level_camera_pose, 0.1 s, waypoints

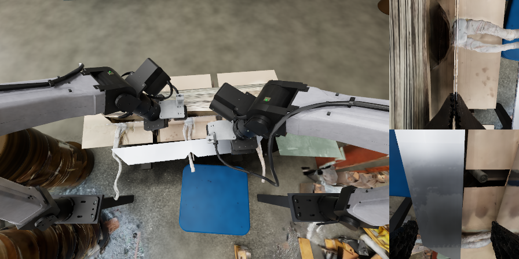R 131 486 157, 2 99 13, -8 -12 99, 76. L -96 498 220, 28 95 13, 9 11 -99, 4. Camera 1065, 0 94 35, 100 0 0
R533622289502599513492488599076 L476624305528595513509511401004

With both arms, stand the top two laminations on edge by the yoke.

R531623293500599514491486599076 L477625305530595513508511401000
